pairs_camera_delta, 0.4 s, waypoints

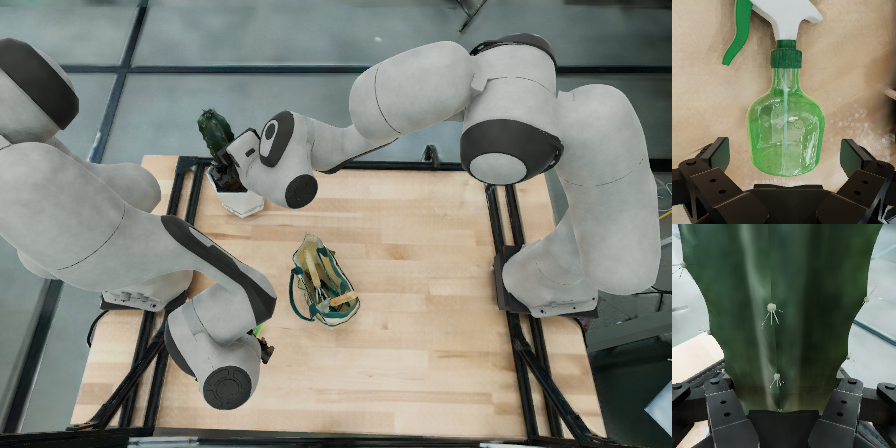R -265 -163 973, -62 -32 72, 69 -66 30, 57. L -210 246 906, -16 2 99, -86 -49 -13, 85. Camera 1024, 0 -43 -90

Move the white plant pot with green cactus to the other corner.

R: position x=-20 y=-2 z=+0 rotation rx=+0.5 ry=-1.8 rz=-0.8 grip=-40 | L: position x=+0 y=+0 z=+0 rotation rx=+0.1 ry=+0.0 rz=-0.1 grip=+1
